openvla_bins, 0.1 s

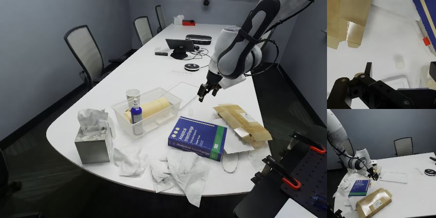R 218 -52 902, -10 71 70, -82 34 -47, 88. Camera 614, 2 -82 -57

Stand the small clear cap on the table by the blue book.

121 133 137 127 126 128 255
